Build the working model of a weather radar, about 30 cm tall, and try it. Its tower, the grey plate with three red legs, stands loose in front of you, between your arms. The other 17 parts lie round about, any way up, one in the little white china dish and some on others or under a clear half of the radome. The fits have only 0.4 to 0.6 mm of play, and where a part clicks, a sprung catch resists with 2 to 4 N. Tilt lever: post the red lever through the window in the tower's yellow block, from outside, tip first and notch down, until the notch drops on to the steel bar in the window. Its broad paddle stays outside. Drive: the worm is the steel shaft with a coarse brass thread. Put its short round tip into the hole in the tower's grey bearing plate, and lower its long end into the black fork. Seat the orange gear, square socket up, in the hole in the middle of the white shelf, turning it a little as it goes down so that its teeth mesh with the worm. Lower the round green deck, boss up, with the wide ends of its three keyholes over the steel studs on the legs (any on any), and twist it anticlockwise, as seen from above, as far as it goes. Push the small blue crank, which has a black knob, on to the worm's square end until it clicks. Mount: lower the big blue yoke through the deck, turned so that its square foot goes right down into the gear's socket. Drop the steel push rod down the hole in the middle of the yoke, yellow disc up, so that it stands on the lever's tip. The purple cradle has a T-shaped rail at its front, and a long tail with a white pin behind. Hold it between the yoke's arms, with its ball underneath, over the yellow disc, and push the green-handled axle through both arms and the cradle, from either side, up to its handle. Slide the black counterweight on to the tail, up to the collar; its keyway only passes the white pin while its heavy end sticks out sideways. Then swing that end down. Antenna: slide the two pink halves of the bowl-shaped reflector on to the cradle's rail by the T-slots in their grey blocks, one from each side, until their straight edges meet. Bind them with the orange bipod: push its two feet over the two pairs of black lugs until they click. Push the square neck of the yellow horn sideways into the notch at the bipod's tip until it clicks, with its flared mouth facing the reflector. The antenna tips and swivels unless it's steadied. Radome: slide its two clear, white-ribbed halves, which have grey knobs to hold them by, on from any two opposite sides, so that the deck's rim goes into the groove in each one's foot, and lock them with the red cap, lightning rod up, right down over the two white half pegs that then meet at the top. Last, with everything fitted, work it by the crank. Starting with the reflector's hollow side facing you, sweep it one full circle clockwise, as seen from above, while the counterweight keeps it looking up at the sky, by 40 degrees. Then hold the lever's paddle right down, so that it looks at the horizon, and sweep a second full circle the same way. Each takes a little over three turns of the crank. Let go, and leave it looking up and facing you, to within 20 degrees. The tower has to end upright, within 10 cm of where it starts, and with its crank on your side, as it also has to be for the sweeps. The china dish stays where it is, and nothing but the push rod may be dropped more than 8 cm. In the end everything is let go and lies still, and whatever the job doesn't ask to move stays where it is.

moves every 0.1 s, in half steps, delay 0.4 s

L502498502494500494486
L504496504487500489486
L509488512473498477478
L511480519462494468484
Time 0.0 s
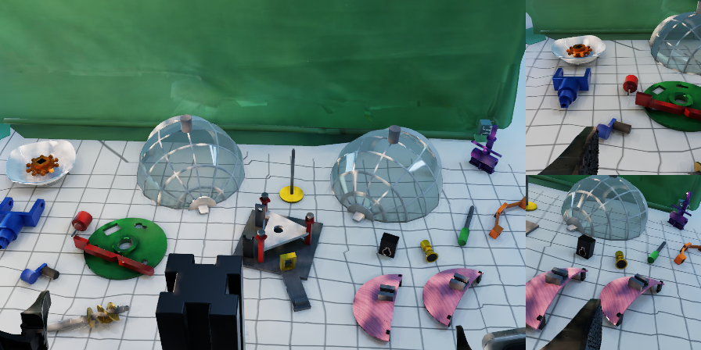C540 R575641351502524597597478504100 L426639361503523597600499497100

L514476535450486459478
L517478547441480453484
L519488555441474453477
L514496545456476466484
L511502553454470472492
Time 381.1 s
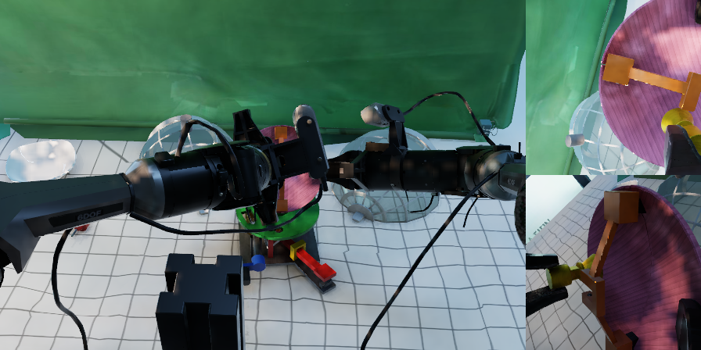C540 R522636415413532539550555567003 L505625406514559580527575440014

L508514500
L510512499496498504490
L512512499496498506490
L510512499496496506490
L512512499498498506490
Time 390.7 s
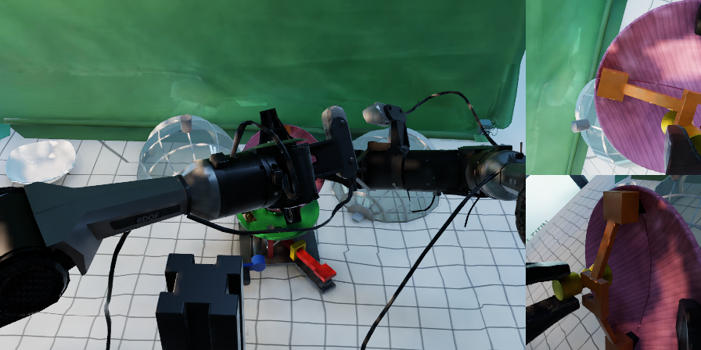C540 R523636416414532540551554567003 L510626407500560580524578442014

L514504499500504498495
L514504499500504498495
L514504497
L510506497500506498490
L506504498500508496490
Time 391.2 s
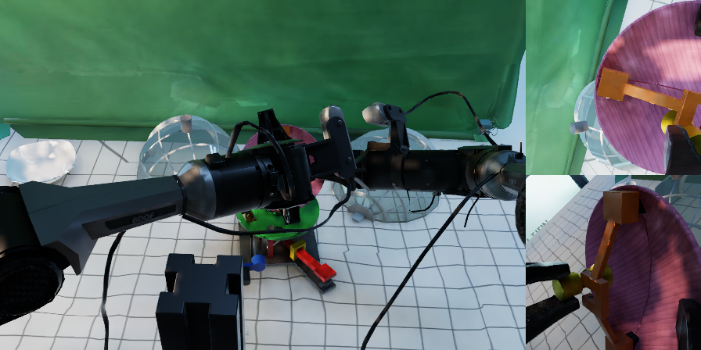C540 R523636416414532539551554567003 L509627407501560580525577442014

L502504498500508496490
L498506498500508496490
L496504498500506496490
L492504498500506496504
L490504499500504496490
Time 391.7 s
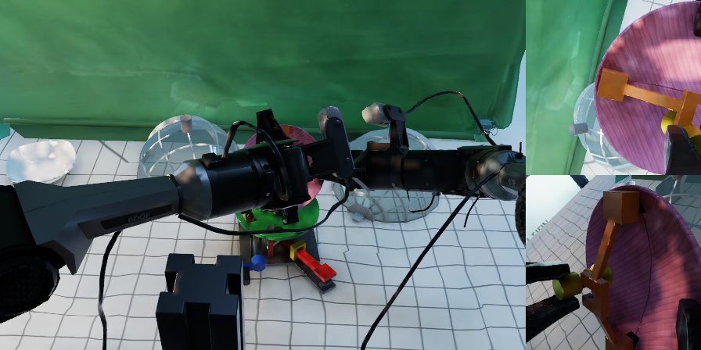C540 R523636416414532539551554567003 L509627407503560580525577442014

L486504499500504496494
R504500502 L488504499500500498495
R504500502 L490504501500498498495
R506500502 L490502503
R506500502 L488500503
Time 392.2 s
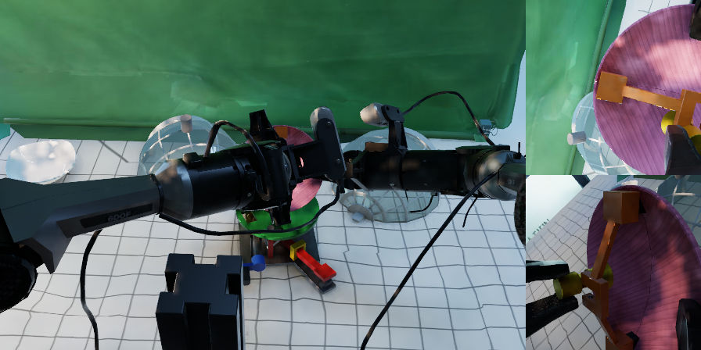C540 R522636415413532539550554567003 L508627406510560580524576440014

R508502504 L482500503500494502490
R506500504 L480500503500492504490
R506500504 L480500503500492504490
R506500504 L482498505500494504490
R506500504 L486498503
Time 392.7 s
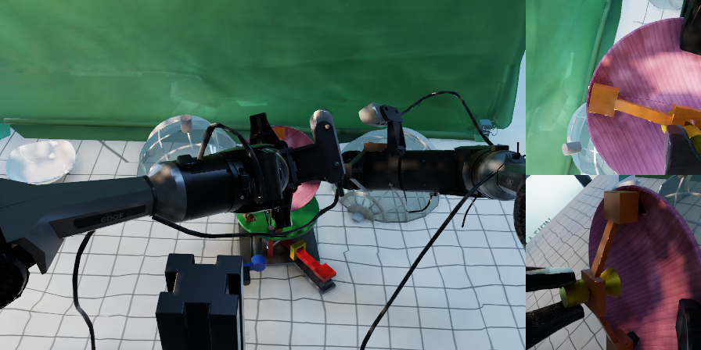C540 R522636415413532538550554568003 L510627406513560579524575439014

R506500504 L490498503
R506500504 L492498502
R504500502 L496498502
hold
hold
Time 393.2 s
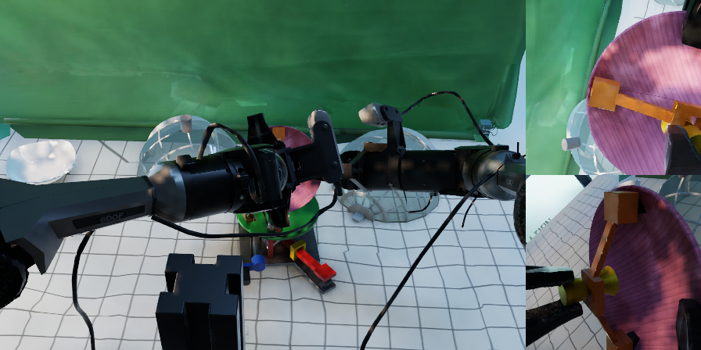C540 R522636415413531538550555568003 L508627406512560579525575439014

L504500500
L508500498500500502490
L510500499500498504504
L512498501500498504490
L518500499500500504494
L520502499500500504495
L520502499500500504494
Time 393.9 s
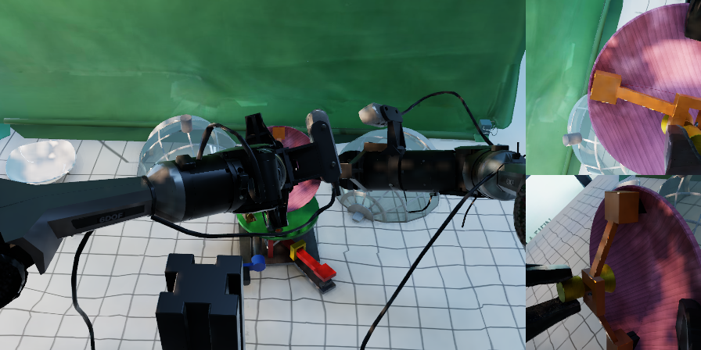C540 R522636415413531538550555567003 L507627406510560579525576440014

L520502499
L522502499
L526502499500502500490
L528502498
L530502500
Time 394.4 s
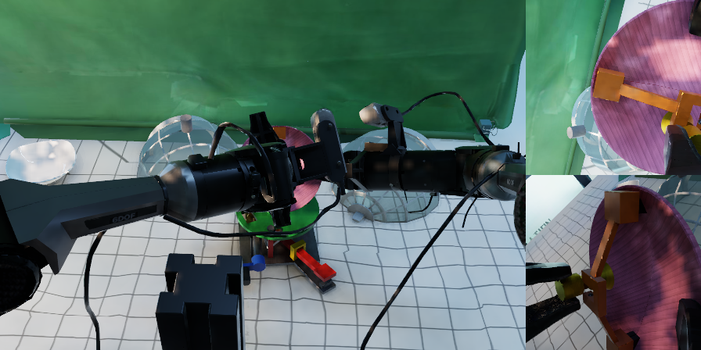C540 R522636415413532538550555567003 L508627406505560580524577441014

L526502501
L524502501500506496490
L520502501500510492490
L518502499499514490490
L520502499500512492490
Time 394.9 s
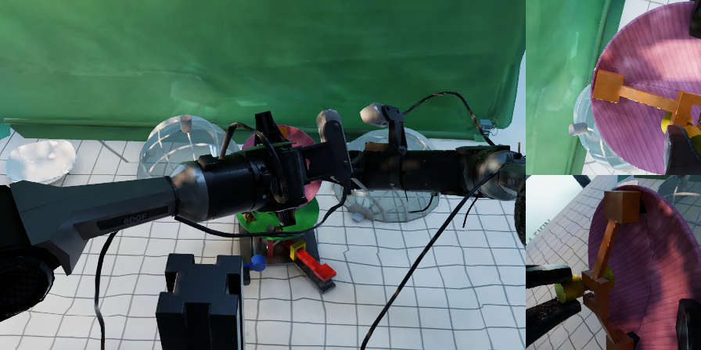C540 R522636415413531539550555567003 L509627406502560580523577441014

L520502499500510492490
L520502499500508494490
L520502499500508494490
L520502499500506494490
L518502499500506496490
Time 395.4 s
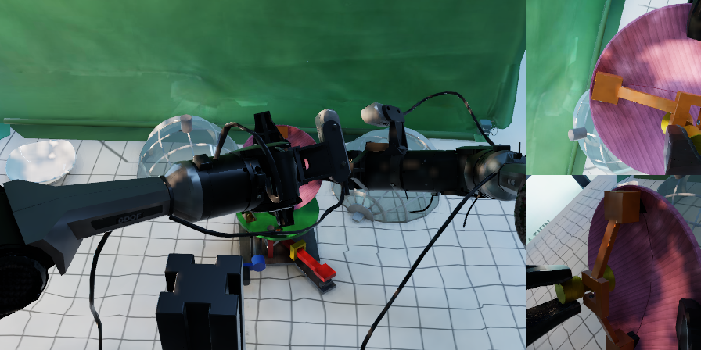C540 R522636415413531539550555567003 L509627406505560580523577441014

L516502499500504496490
L514502497
L512500497
L512500497
L512500497
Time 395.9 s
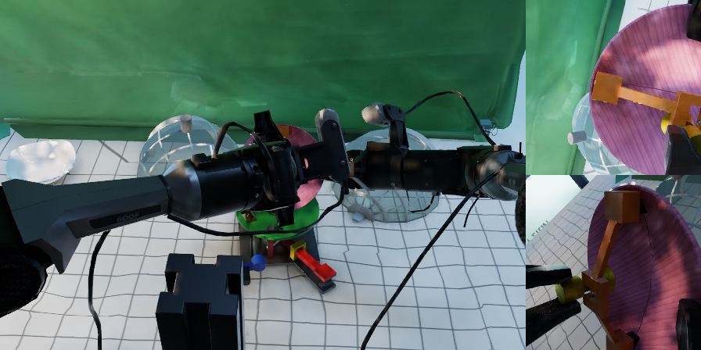C540 R523636416414532539551555567003 L509627407507560580523577440014

L510500497
L510500497
L510500497
L510502495
L510502493
L508504492
L509504489
L509504489
R506502504 L496504492
R506500504 L494504492
R504500504 L496504494
R504500504 L496504494
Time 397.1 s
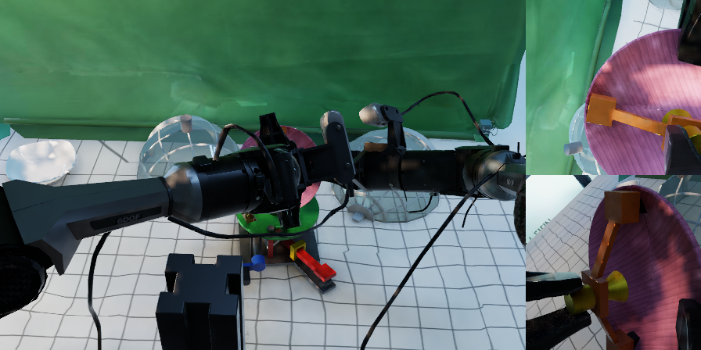C540 R522636415413532538550554568003 L512627406511560580523576440014

R504500504 L498502494
R504500504 L498502496
R504500504 L498500496
L498500498
L496500500
L494498502
L494498500
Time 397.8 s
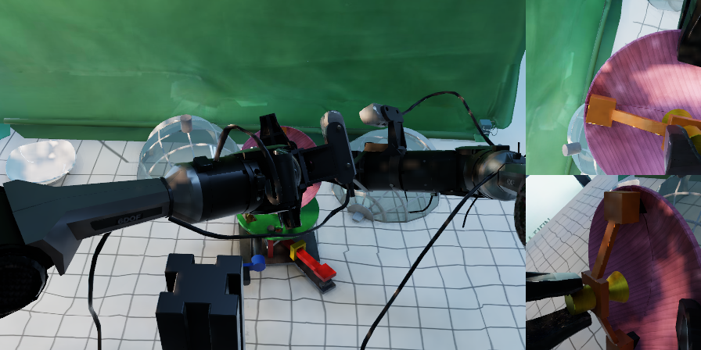C540 R522636415413532538550554568003 L512628406511560580524576440014

L494498500
L494498500
L494500500
L494500500
L494500500
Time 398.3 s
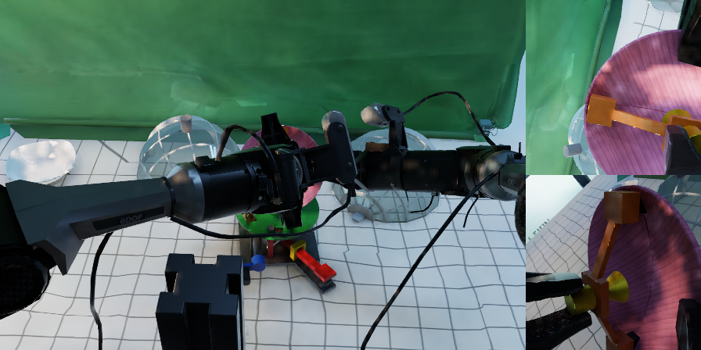C540 R522636415413532539550555567003 L512628406511560580523576440014

L494500500
L494500500
L494500498
L494500500
L496500500
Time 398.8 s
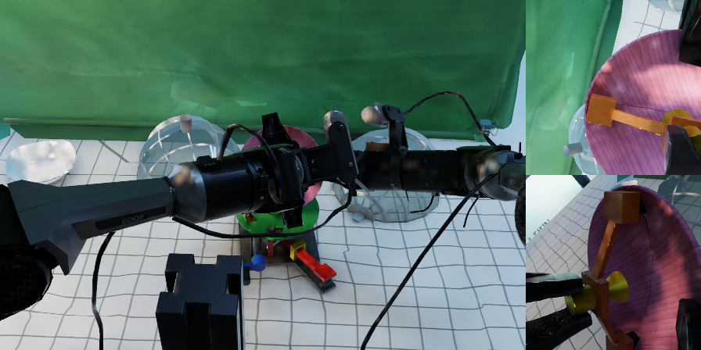C540 R522636415413532539550555567003 L513627406510560580524576440014

L496500500
L496500500
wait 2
L494498500500502498490
L492498500500504496490
L492498500498506494490
L492498502498508492490
L492498502498506494490
L494498500
L496498500
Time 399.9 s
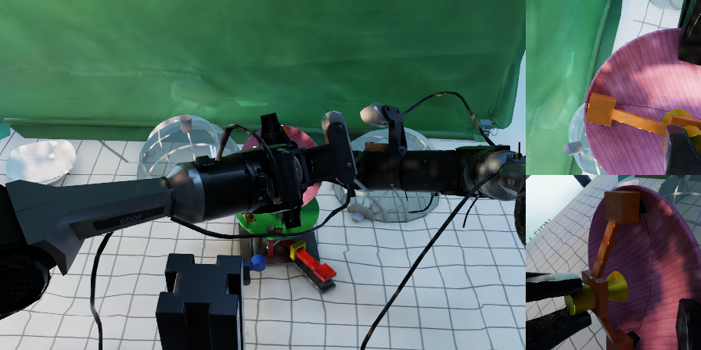C540 R522636415413532538550555567003 L512627406511560579523576439014

L494498500
L494498500
L496498500
hold
hold
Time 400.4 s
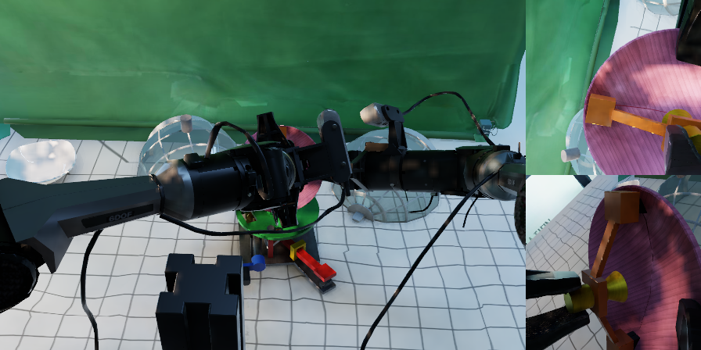C540 R522636415413532538550555567003 L512627406514560579523575438014

R500500500500500500515 L498498500502500500514
R500500500500500500515 L498500500502500500512
R500500500500500500510 L498500502500498500508
hold
hold
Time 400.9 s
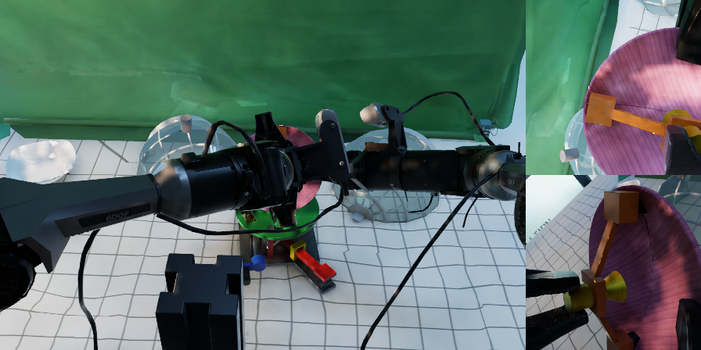C540 R522636415413532538550555567007 L511627406515560578523575438017

hold
R508496498 L502494496
R514494495 L501492488
R525490489 L495482474
R539486482 L494472460
R545480474 L489464451
R546480467 L487466445
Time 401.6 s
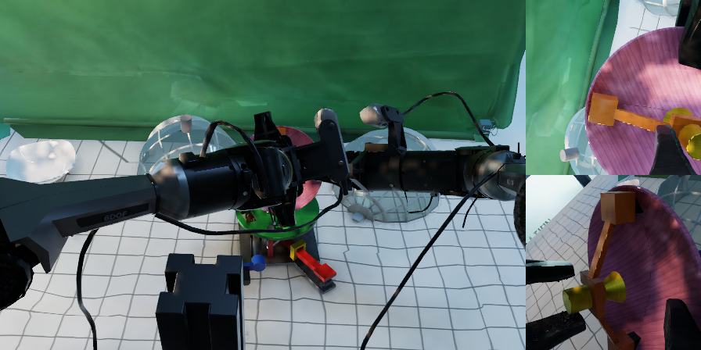C540 R522636415413532538550555567017 L511627406515560578524575438025

R538484468 L485476453
R530488470 L488484461
R517492477 L491496474
R509496481 L493504484
R503498484 L495508490
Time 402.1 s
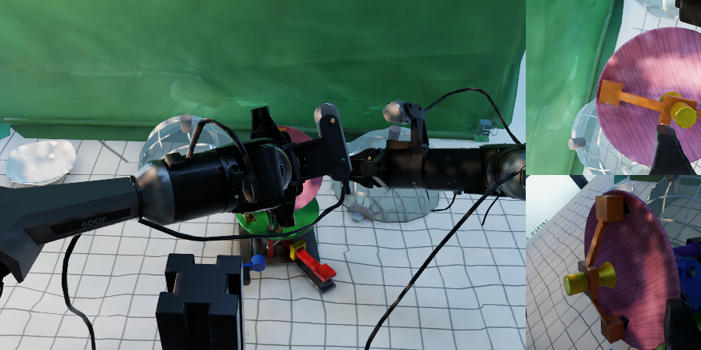C540 R531633413414532540551553568017 L510619397515559579524576439025

R501498486 L498508492
R501498486 L498508492
R501496486 L498506494
R501498490 L498504496
R502498494
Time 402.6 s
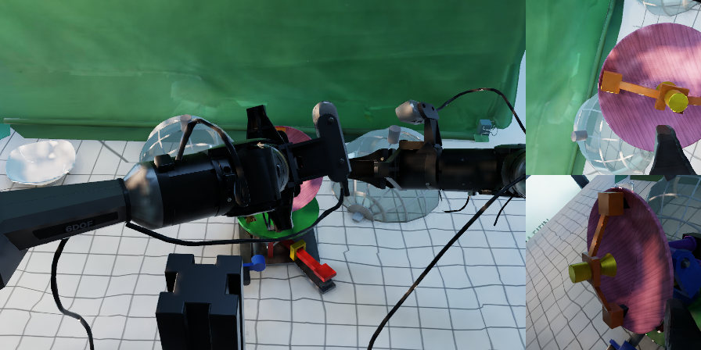C540 R533632412414532539551554568017 L509617395515559579524576439025

hold
hold
hold
hold
R506512498496504494500
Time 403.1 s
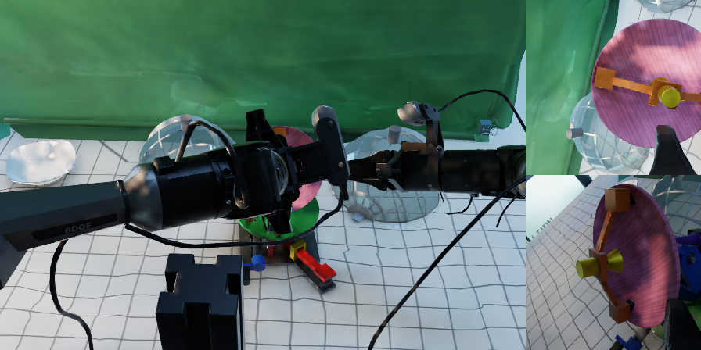C540 R533632410413531538550555567017 L509618394514560579524575438025

R512526497489506489500
R532554492481514477500
R550578491474520465500
R577600486469528452500
R597612483467534444500
R619608479471540440500
R633600479475544437500
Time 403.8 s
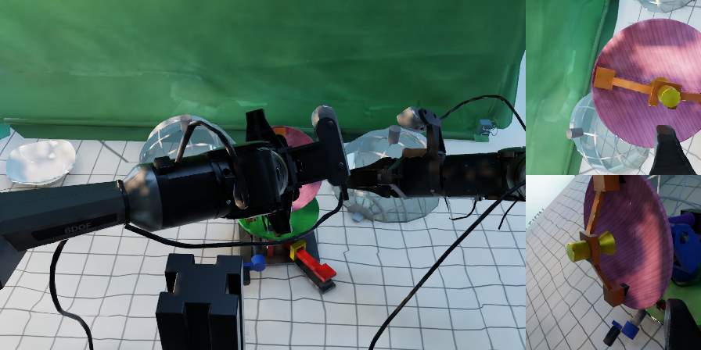C540 R536638408418543538557556560017 L509618394514560579524575438025

R647580482484546435500
R655564486492548432500
R664536491506548432500
R670514497518546429500
R661480507534540432500
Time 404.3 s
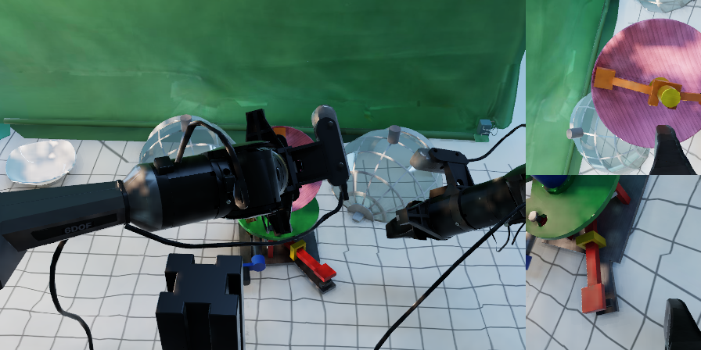C540 R556657402448575541585539535017 L509618394514560579524575438025

R649452516547534435500
R610420526563518446500 L500488492500504498500
R574398534574504454500 L499476484
R512386531576482470500 L496452464500506494500
R461384528577466486500 L493434448498508494500
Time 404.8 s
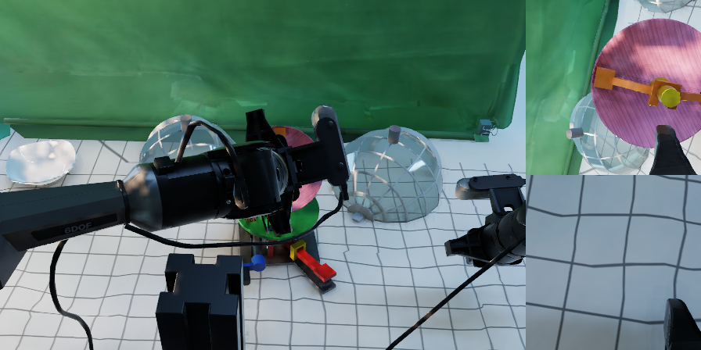C540 R590662398505583555599490505017 L509618394514560579524575438025

R404398509568450504500 L486428455493506488506
R369414493557438515500 L478434465489502483506
R352438470541434526500 L474468505483490475507
R343454452528430533500 L472496542476482471505
R346472432514432535500 L463524586474470463506
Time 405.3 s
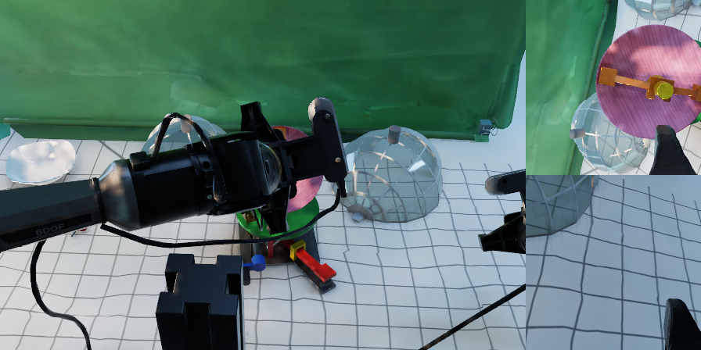C540 R594644401512547587595469504017 L508609387519561577524573436027

R351482420506434536500 L458538612474464457505
R371490419498442532500 L453544627477458451505
R389494420496448530500 L445544631479456449500
R418494436495460524500 L433536630483454447500
R439494451495470518500 L425530626487452447500
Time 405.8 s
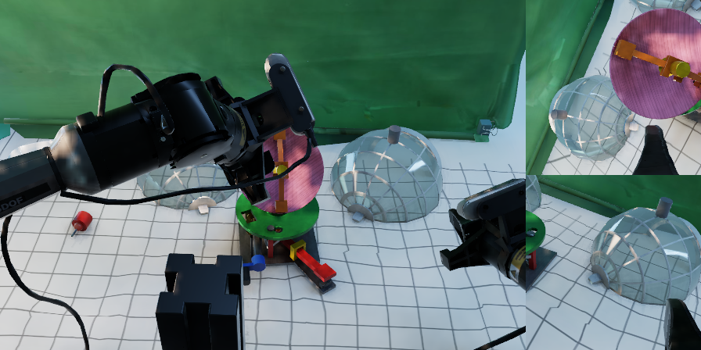C540 R568637392470530590591482536017 L500608393521567571544558431037

R464490472499482512500 L414522621493452448500
R479490485500490508500 L406516617497452448500
R486490493502492506500 L410518615499456454500
R488490497502494506500 L416526611502460460500
R490490497502494506500 L442546607502470470500
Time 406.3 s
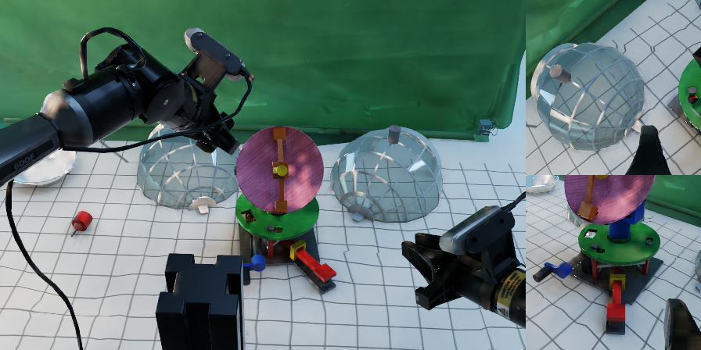C540 R551637379443528577580497560017 L484617418520571568579529446041

R490488497502494506500 L462558606505478476500
R492492498502496506500 L487570597505486484500
R494494500 L505574586505492490500
L509558564506496494500
L507540548506498496500
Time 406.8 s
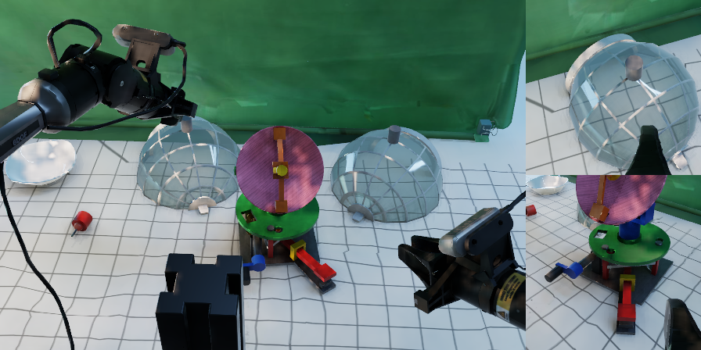C540 R550637378440527576578499562017 L466625440518567572596505471041

L504514532508500498500
L501498522508500498500
L499490516508498498500
L497490514506498498500
L497492514506498498500
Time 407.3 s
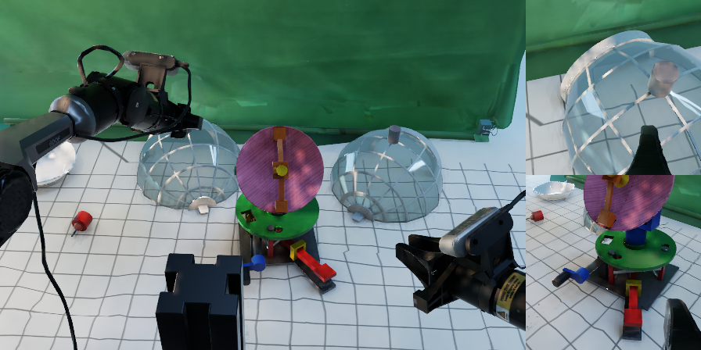C540 R549636378439526575577500563017 L467641452518567572597501475041

L499492514
L497494512
L496498508
L496500504
hold
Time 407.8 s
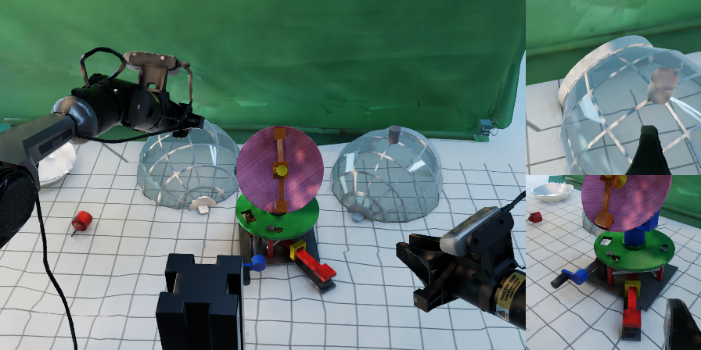C540 R549636378439526575578500563017 L467640453519565573597500475041

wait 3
L502504504
L504510508
L507518518
L508524528
L510532536
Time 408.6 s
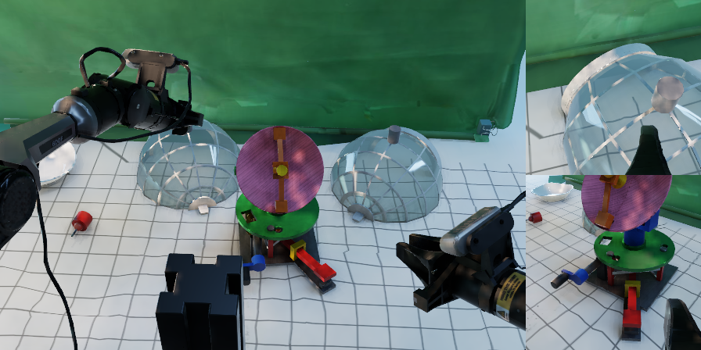C540 R549636378439526575578500563017 L467640454518564574597500476041

L512536539498500500500
L510536538
L510534534
L507528524
L505524516
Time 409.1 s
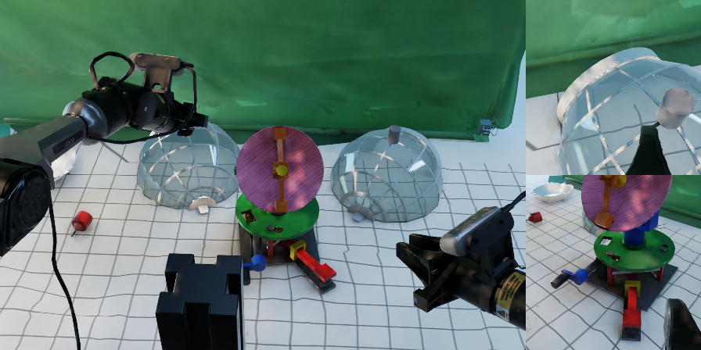C540 R549636378439526575578500563017 L468644459518564574597500476041

L503516510
L502512506
L500508500
L500506496
L500506496
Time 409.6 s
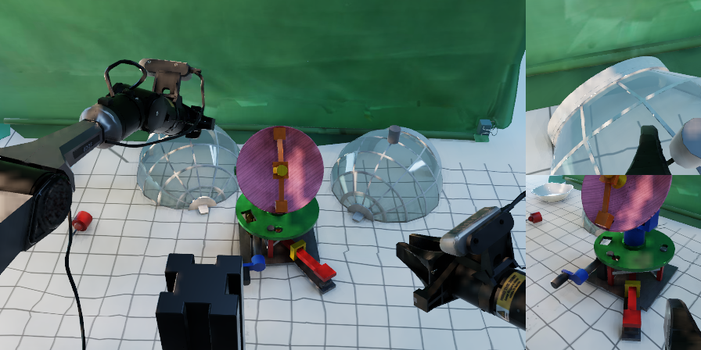C540 R549636378439526575578500563017 L470650466518564575597500477041

L500506496
L500504496
L502502496
hold
hold
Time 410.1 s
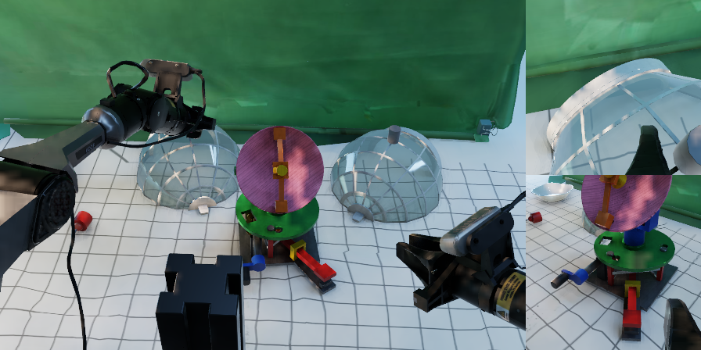C540 R549636378439526575578500563017 L470651467518564575597500476041

hold
L500500500500500500460
L500500500500500500460
L500500500500500500473
L500500500500500500480
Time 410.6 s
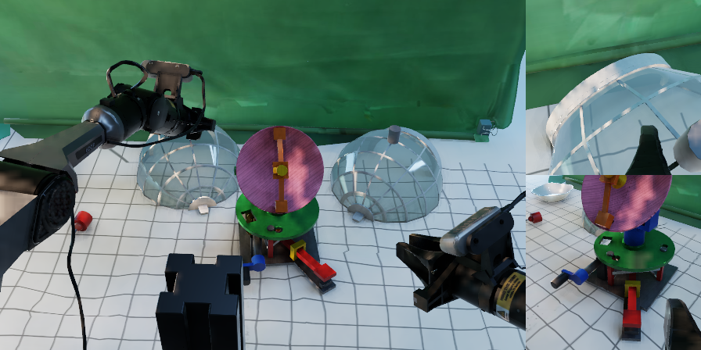C540 R549636378439526575578500563017 L470651466518565574597500476041

L500500500500500500480
L500500500500500500480
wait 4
R470520546492488492500 L500492500
R441540591483478485500 L500484500
R414560611481476479500 L500466494
R400574610481480477500 L497448490
R432554568487488483500 L492424468
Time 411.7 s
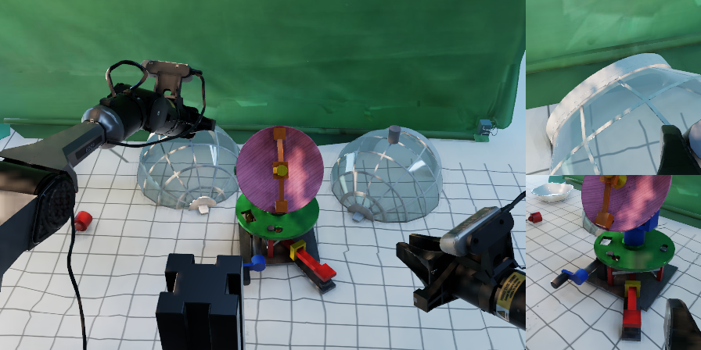C540 R549636378438526574577500564017 L470651466518565574597500476020

R470528532493496490500 L487400451
R499510510 L480386421508502498490
R504504504 L475384401510502495490
R504502502 L464406390506496492490
R504502502 L458426390501490486490
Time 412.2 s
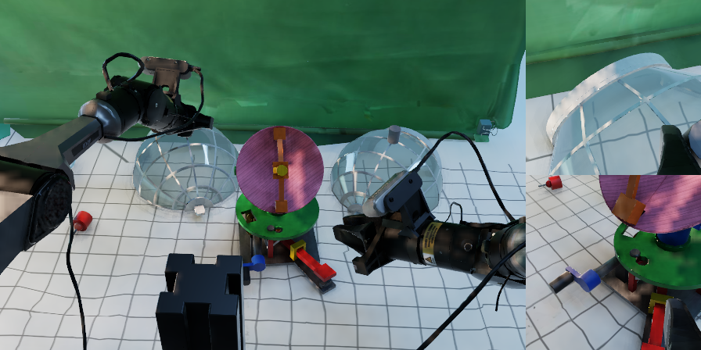C540 R531647397431541559565500576017 L468647462517569570597500477020

L449452401495478474490
L443468411486468465490
L444484423477458453490
L448492427471452445490
L456496428467448440490
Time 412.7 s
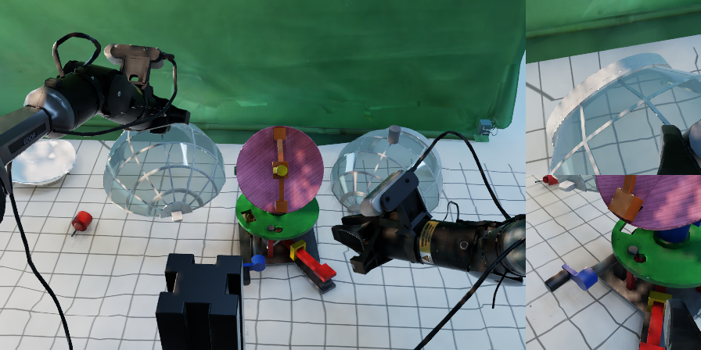C540 R532648397431542559565500576017 L461632439517571569598495480020

L464494428467446438490
L474492425467446438490
L482490425466446436490
L490486424466446436490
L498482424464448434490
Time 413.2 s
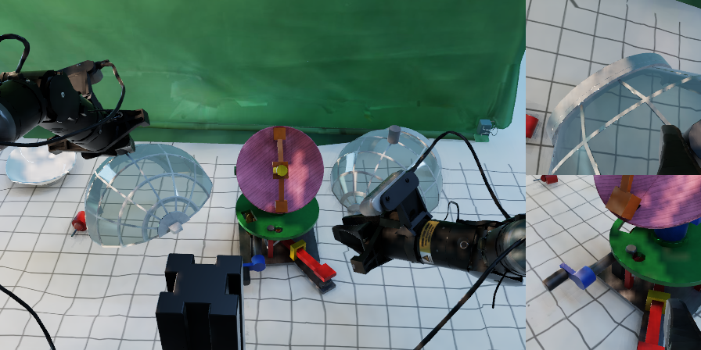C540 R532648397432542559566500575017 L449633423521579557591463518020

L506476424464448434490
L512472423464450432490
L518468427464452432490
L524464431464454430490
L530466456468460436490
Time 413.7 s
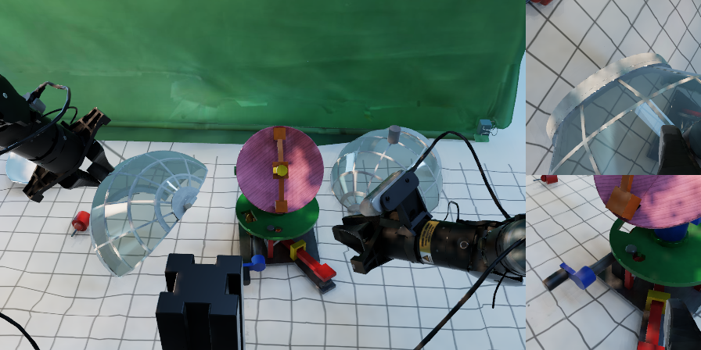C540 R532648397431542559566500575017 L446633407536581547555441559020

L533470480473466441490
L537486526482476455490
L541502560488484467490
L545528592493490480490
L550544611497492490490
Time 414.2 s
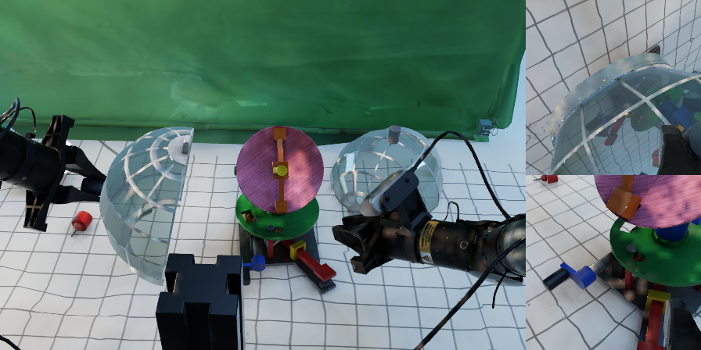C540 R532648397431542559566500576017 L450628396554573542512444582020

L556548601502494494490
L559548585502494496490
L555534555502496496490
L552520533
L539506518504498496490
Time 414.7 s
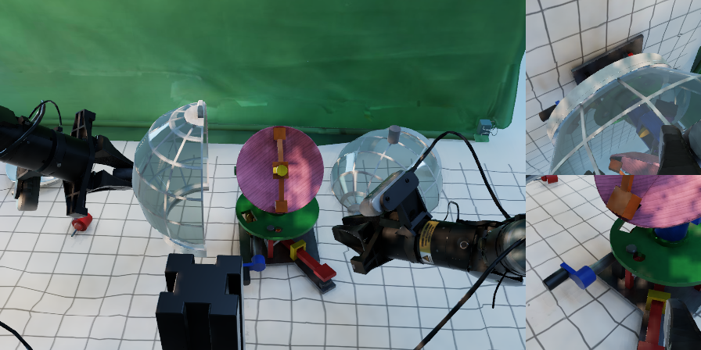C540 R532648397431542559566500576017 L459636412561568541496451587020

L531498510504498496490
L519492509504498496490
L510488507
L508488506
L506486504
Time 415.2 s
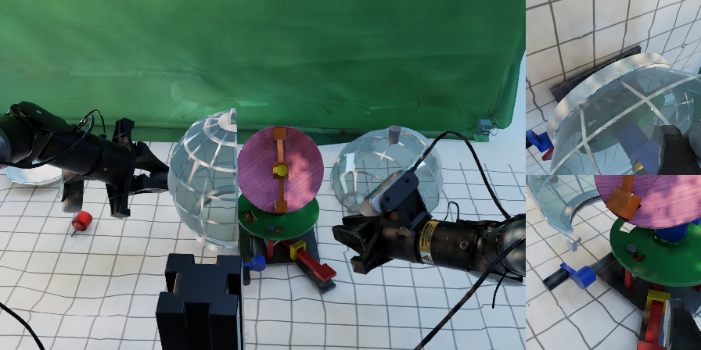C540 R532648397431542559566500576017 L467644418561568541495451587020

L506486504
L506486504
L506488504
L504490504
L502492502
L500494500
hold
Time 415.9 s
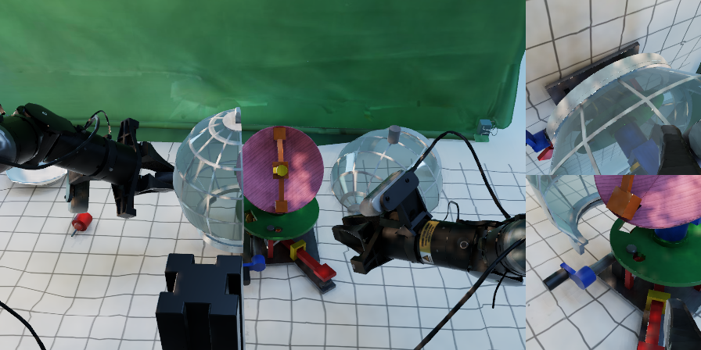C540 R532648397431542559566500576017 L469644419562567542494451587020

hold
L508494504502500498490
L518492505
L530494506504498496490
L536498508
L534502506500498494490
L530508504
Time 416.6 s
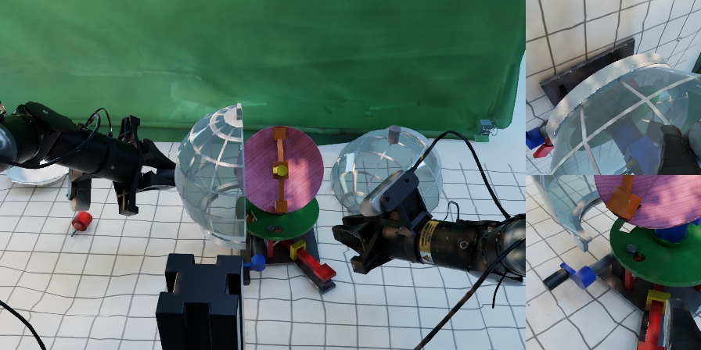C540 R532648397431542559566500576017 L469642419562566543494450586020

L524514505498500496490
L520518505
L514520503
L510522503
L508518502498500500490
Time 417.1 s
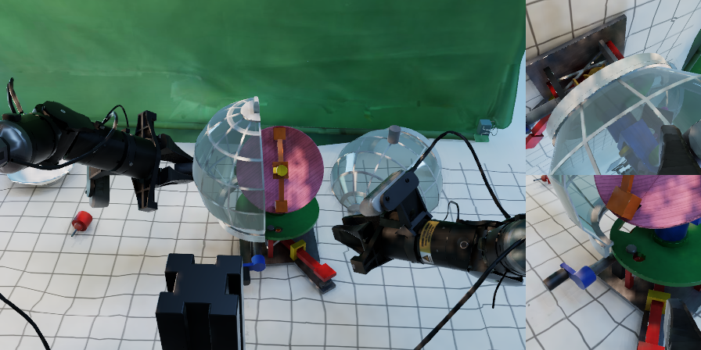C540 R532648397431542559566500576017 L477641420564563544492448585020

L506516502
L506516500
L506514502
L506514500
L506510500
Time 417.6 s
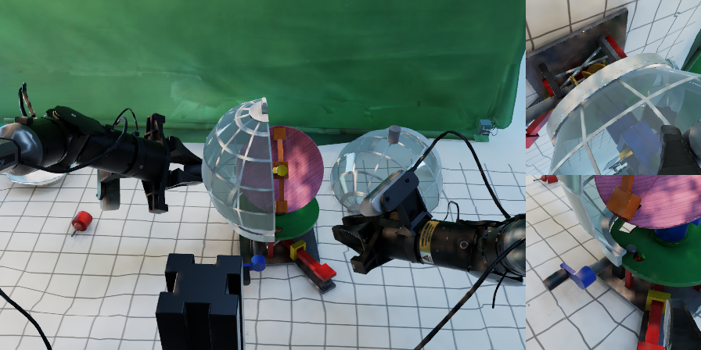C540 R532648397431542559566500576017 L479642421565562545491448585020

L506510500500500502490
L508510498
L510510499
L510508499
L510508499498498502490
L510508501496498504490
